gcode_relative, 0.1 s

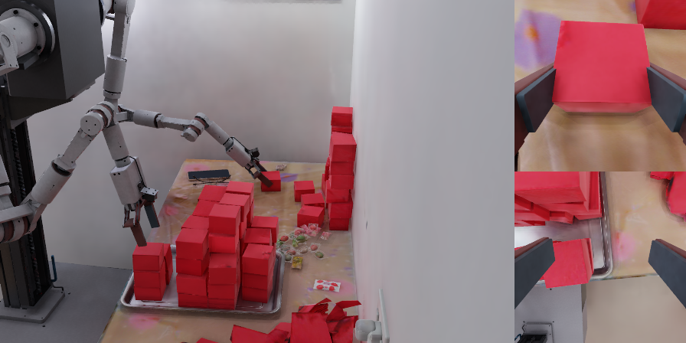R 389 -407 208, 25 1 -97, -3 -100 -2, 78. L 552 331 31, 68 16 -71, 24 -97 1, 62. Camera 886 -1699 990, -17 90 -41, 98 18 0

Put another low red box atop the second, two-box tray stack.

T2 G91 G1 X1.2 Y-0.7 Z1.2 A-0.1 B-0.2 C0.0 S56.0
